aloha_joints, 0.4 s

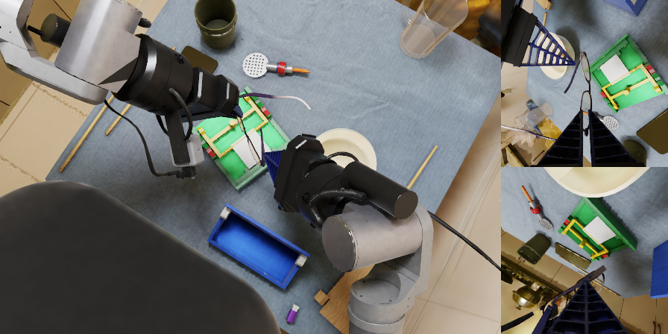R joints -14 -21 19 -122 -47 83 13, 309 -7 155, 23 57 -79, -86 -26 -44, 0. L joints -78 75 -90 -130 -123 -33 -28, 332 72 195, 22 -51 -83, -41 73 -55, 10. Camera 167 -56 904, 14 9 -99, 52 -85 0
[-1.362, 1.311, -1.574, -2.260, -2.142, -0.568, -0.493, 0.09, -0.246, -0.367, 0.329, -2.128, -0.825, 1.441, 0.227, 0.00]

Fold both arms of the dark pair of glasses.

[-1.362, 1.311, -1.574, -2.260, -2.142, -0.568, -0.493, 0.00, -0.231, -0.418, 0.259, -2.215, -0.894, 1.500, 0.252, 0.00]
